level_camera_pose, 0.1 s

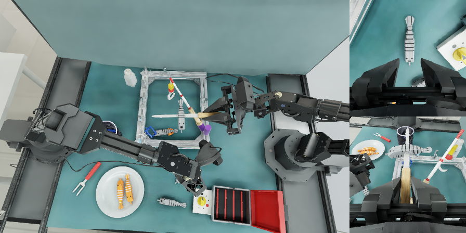R 103 590 234, -92 40 -5, -6 -1 100, 15. L 39 739 57, -1 100 0, 63 1 -77, 39. Camera 802, 1 93 36, 100 -1 0
R526648309408540495494499600015 L510685264499600500563501423039

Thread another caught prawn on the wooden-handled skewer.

R526648309408540495494499600000 L509688264499600500563501423040
